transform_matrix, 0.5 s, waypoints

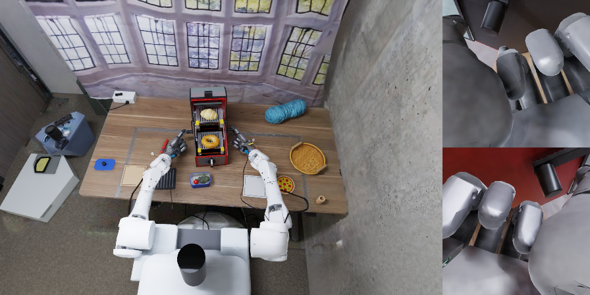R 706 -103 117, 54 80 25, -37 -4 93, 54, tips -50 -134 238, -49 -201 239, -15 -137 142, 7 -135 145, 23 -142 130. L 671 166 118, 71 -65 25, 37 5 -93, 47, tips -40 136 232, -40 193 233, -12 139 145, 10 140 147, 28 145 133. Camera -161 -49 1350, 52 0 -86, 4 -100 2
right matrix: -0.754 -0.366 0.545 0.706 0.598 -0.040 0.801 -0.103 -0.271 0.930 0.249 0.117; gripper: 0.054; thumb: -0.050 -0.134 0.238; index: -0.049 -0.201 0.239; middle: -0.015 -0.137 0.142; ring: 0.007 -0.135 0.145; little: 0.023 -0.142 0.130
left matrix: -0.594 0.373 0.713 0.671 -0.755 0.048 -0.654 0.166 -0.278 -0.927 0.253 0.118; gripper: 0.047; thumb: -0.040 0.136 0.232; index: -0.040 0.193 0.233; middle: -0.012 0.139 0.145; ring: 0.010 0.140 0.147; little: 0.028 0.145 0.133

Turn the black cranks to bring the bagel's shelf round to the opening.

right matrix: -0.754 -0.371 0.542 0.705 0.596 -0.041 0.802 -0.090 -0.275 0.928 0.252 0.119; gripper: 0.053
left matrix: -0.590 0.373 0.716 0.674 -0.759 0.046 -0.650 0.144 -0.275 -0.927 0.256 0.118; gripper: 0.050; thumb: -0.040 0.137 0.232; index: -0.039 0.193 0.233
